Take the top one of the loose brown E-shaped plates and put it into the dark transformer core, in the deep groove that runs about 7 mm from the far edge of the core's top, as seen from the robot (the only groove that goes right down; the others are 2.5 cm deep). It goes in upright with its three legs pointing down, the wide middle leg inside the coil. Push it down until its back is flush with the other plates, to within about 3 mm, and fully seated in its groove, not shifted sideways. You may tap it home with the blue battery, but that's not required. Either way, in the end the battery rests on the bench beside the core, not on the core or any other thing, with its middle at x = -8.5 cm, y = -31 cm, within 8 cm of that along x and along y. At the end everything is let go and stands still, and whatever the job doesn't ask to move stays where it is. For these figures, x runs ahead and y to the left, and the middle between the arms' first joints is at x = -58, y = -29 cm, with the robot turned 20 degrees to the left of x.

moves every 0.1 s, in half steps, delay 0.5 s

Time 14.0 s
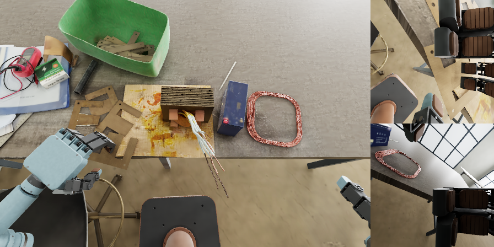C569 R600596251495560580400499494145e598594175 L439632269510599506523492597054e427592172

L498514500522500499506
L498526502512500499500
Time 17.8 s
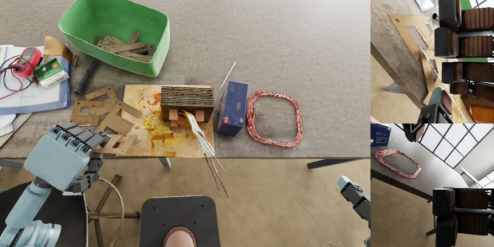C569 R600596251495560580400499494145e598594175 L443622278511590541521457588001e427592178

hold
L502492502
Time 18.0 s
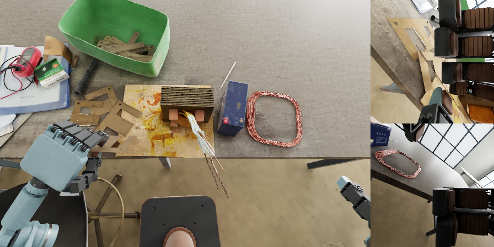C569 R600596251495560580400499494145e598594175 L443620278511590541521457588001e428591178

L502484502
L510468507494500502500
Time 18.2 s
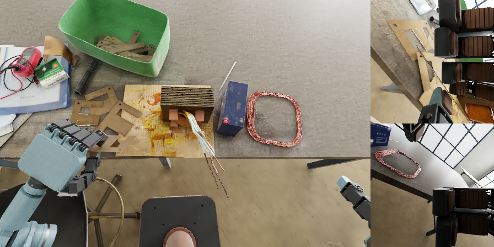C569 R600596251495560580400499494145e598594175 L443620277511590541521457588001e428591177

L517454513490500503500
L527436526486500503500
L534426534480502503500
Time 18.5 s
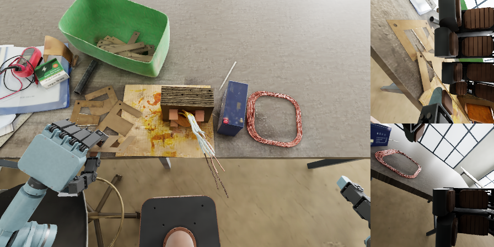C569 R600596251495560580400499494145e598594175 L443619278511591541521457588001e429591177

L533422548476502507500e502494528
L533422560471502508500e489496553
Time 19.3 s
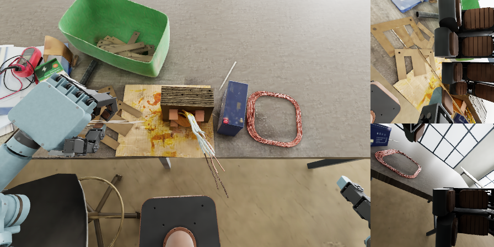C569 R600596251495560580400499494145e598594175 L455596291508599507525491596000e434586189

L564484534484502503500
L575490522490502501500
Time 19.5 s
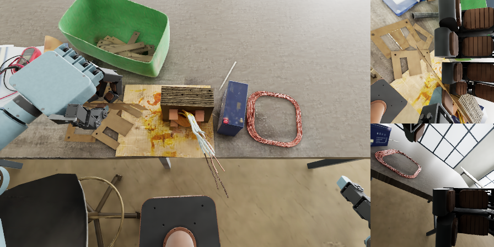C569 R600596251495560580400499494145e598594175 L460587301505600492527507596000e433580204

L579500515492502502500e509472519
L581502513492502502500e501474518
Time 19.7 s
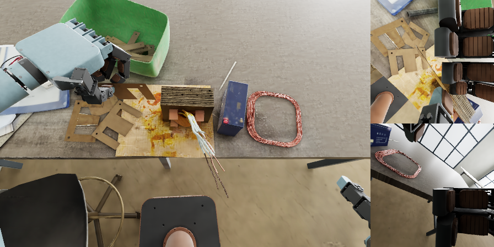C569 R600596251495560580400499494145e598594175 L463583307502599485527514595000e433575211

L573504512492502504500
L573502512492502502500
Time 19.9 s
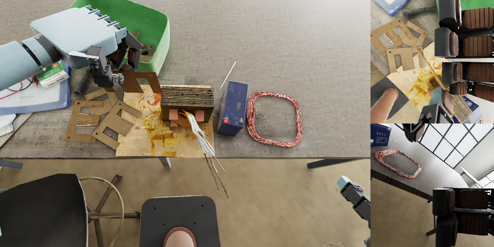C569 R600596251495560580400499494145e598594175 L469583310501597478527521594000e435569216

L564500510494502500500
L552500507494502502500e495472522
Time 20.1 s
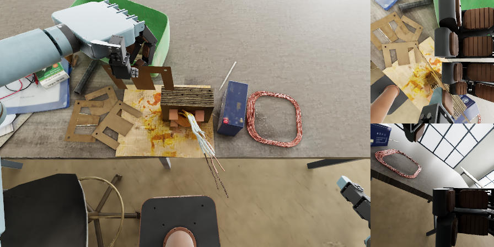C569 R600596251495560580400499494145e598594175 L481583312501596473528525593000e437565219

L536500506e485482519
L518500507
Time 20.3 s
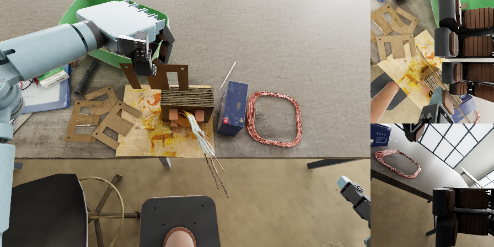C569 R600596251495560580400499494145e598594175 L488584314499595470528529592000e438561221

L508502500
hold
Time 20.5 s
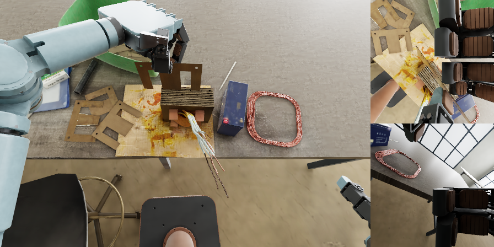C569 R600596251495560580400499494145e598594175 L493584314499595469529530591000e439558223

hold
hold
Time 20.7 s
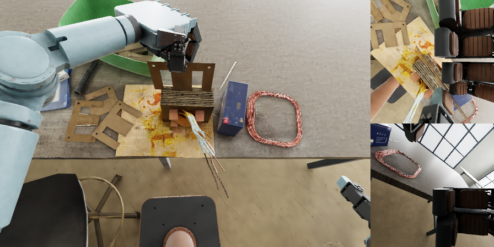C569 R600596251495560580400499494145e598594175 L498584315498594467529532590000e438555225

hold
L500504502
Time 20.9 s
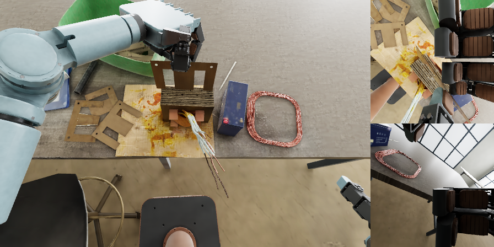C569 R600596251495560580400499494145e598594175 L498584315498594467529532590000e438555225

L500506506502498500500
L500512508506498502500
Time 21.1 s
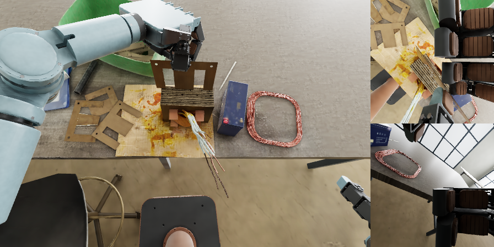C569 R600596251495560580400499494145e598594175 L498584315498594467529532590000e438554225

L497516510508498502500
L499518510506498502500e480512505
L499518510506498502500e478510507
L495514510508500504500
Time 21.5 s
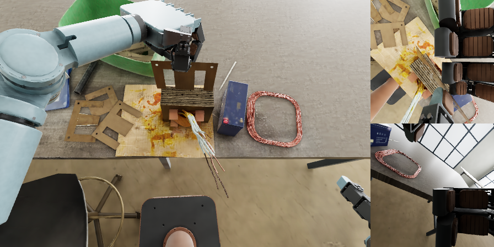C569 R600596251495560580400499494145e598594175 L499584316498595469528531591000e438555225

L500508506
L500506502
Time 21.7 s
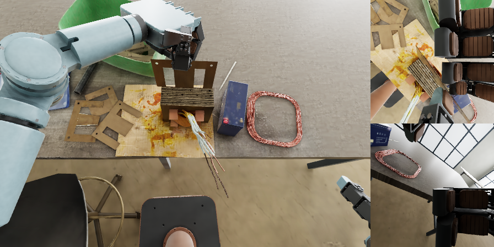C569 R600596251495560580400499494145e598594175 L499585317498596471527528592000e437556225

hold
hold
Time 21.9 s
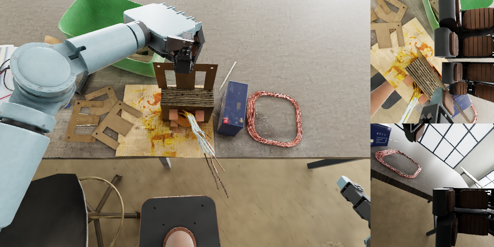C569 R600596251495560580400499494145e598594175 L499588318497596473526527593000e436557225

hold
L498500504
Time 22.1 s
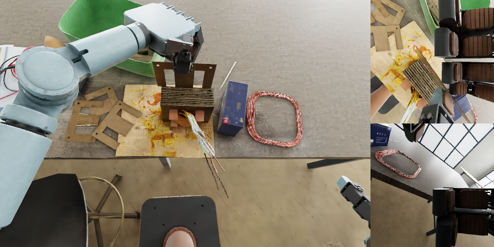C569 R600596251495560580400499494145e598594175 L499589318496597474526526593000e435557225

L498502506
L500508504
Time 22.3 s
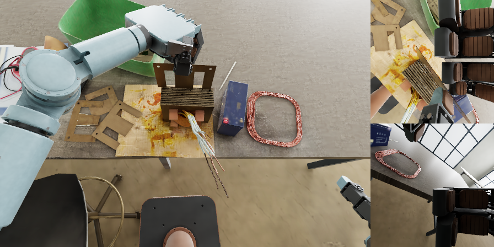C569 R600596251495560580400499494145e598594175 L499589318496597474526526593000e435557225

L500510502
L500508500
L502504498
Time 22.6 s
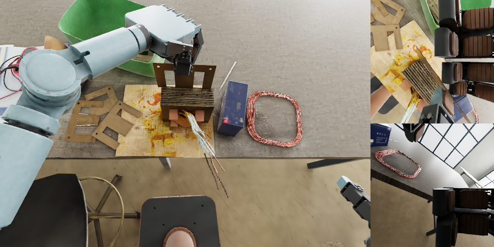C569 R600596251495560580400499494145e598594175 L499589319496597475527526593000e435557226

L504502498e490502503
L504502498e488502503
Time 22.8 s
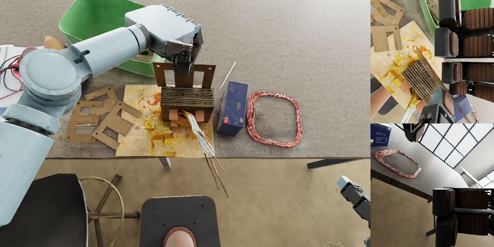C569 R600596251495560580400499494145e598594175 L499590319496597475527525593000e435556226

L502504498
L504502496
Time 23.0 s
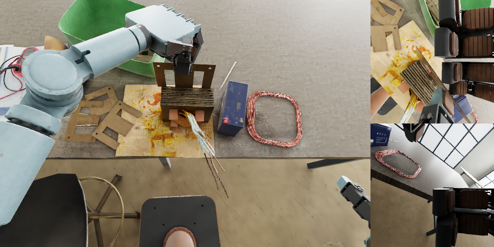C569 R600596251495560580400499494145e598594175 L499590320496597475527525593000e435556226

L504502496
L504502496
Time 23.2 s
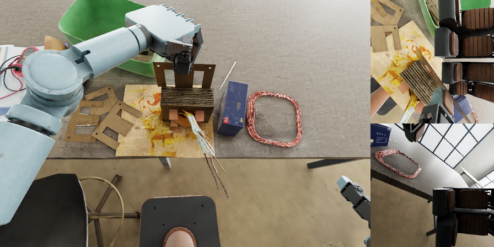C569 R600596251495560580400499494145e598594175 L499590319497597475526525593000e434556226

L504502494
L502502496
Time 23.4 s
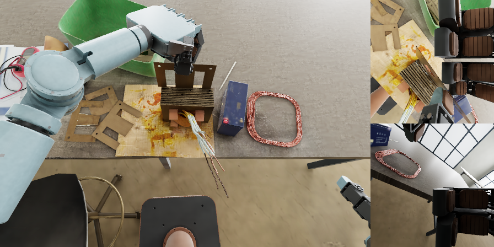C569 R600596251495560580400499494145e598594175 L499590319496597475526525593000e433556227

L502502498
L504504496e488502503
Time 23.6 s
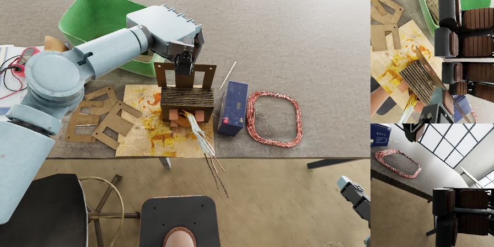C569 R600596251495560580400499494145e598594175 L499590319497597475526525593000e433556226

L504504496e488502503
L498504500
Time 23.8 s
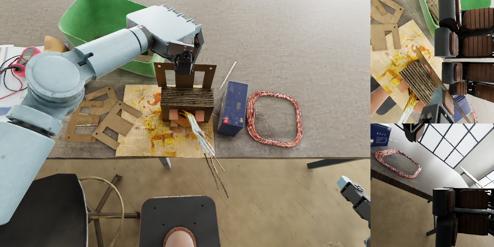C569 R600596251495560580400499494145e598594175 L499590319497597475526525593000e433557226

L500504500
L500506500
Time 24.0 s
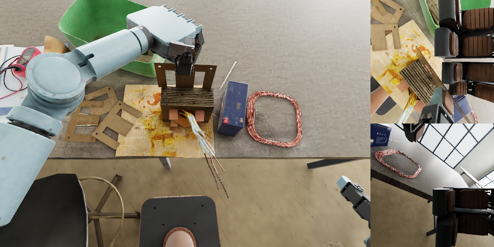C569 R600596251495560580400499494145e598594175 L499590319497597475526525593000e433557226

L500504500
L500504502
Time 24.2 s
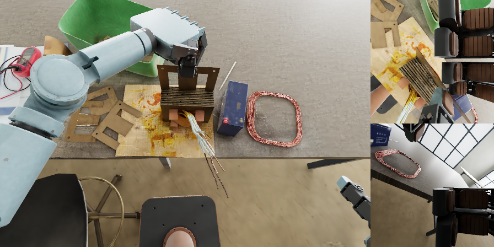C569 R600596251495560580400499494145e598594175 L501591318496597475526525593000e433557226

L500504502
L502504500
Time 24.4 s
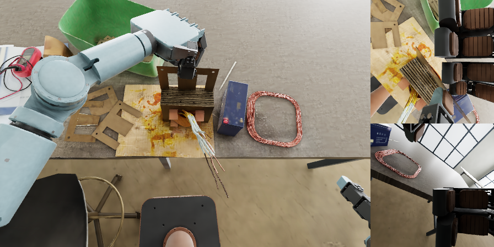C569 R600596251495560580400499494145e598594175 L501592318496597475526525593000e432557226

L500504500
Le490500503
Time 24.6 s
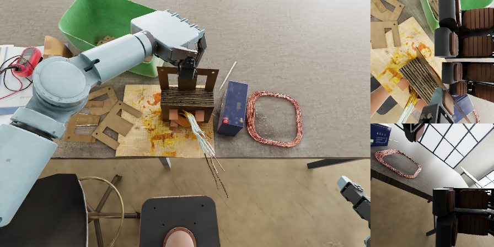C569 R600596251495560580400499494145e598594175 L501592318496597475526526593000e432557226

Le490500505
hold
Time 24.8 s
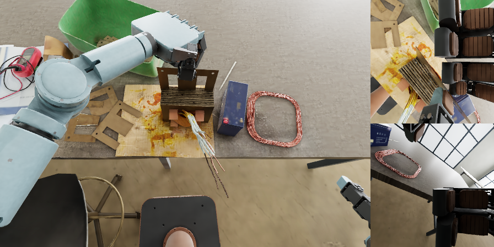C569 R600596251495560580400499494145e598594175 L501593318496597475526526593000e432557227

hold
hold
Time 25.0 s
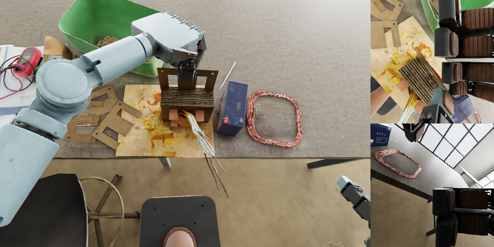C569 R600596251495560580400499494145e598594175 L501593318496597475526526593000e432557227

hold
hold
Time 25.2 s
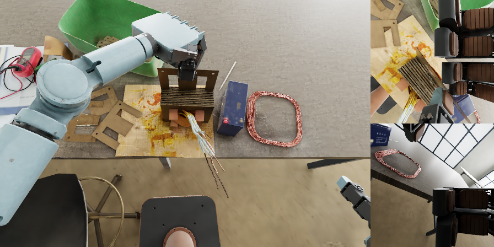C569 R600596251495560580400499494145e598594175 L501593318496597474526526593000e431557227

L502504500502500500500
L502508500
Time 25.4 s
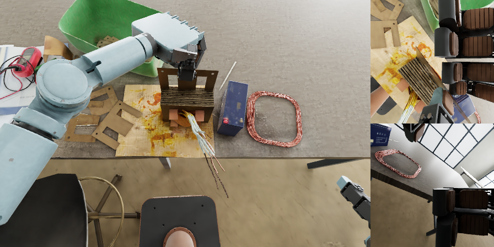C569 R600596251495560580400499494145e598594175 L501593318496597475526526593000e431557227

L502512500504498500500
L502516500508498500500
L504524498508500500500
L504528498508500500500
L504528498508500498500
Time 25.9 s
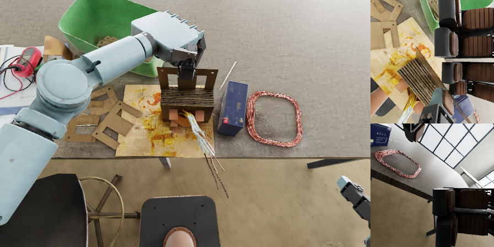C569 R600596251495560580400499494145e598594175 L500593319496597476526524593000e431557227

L502532498510500499500
L500500500500500500500
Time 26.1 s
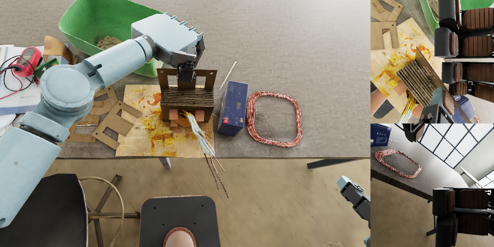C569 R600596251495560580400499494145e598594175 L500595319495598479525521594000e431558226

L500500500500500500500
L489500511512502509500
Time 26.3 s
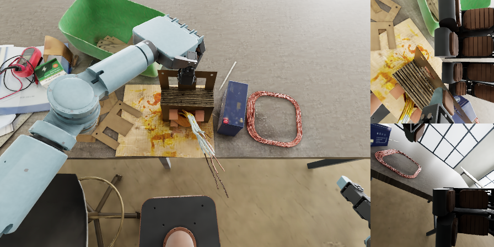C569 R600596251495560580400499494145e598594175 L501596320495599484525517595000e432560225

hold
hold
